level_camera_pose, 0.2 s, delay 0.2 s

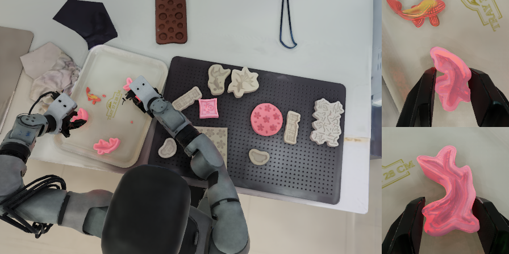R -164 756 282, -56 60 57, 73 4 68, 43. L -345 742 193, 37 86 36, 72 -2 -69, 30. Camera 774, 0 98 22, 100 0 0
R459689320444560557573504568043 L414685298537586536572498431030

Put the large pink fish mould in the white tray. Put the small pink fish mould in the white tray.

R458689321445560558573501568024 L412688297534587535574498432015
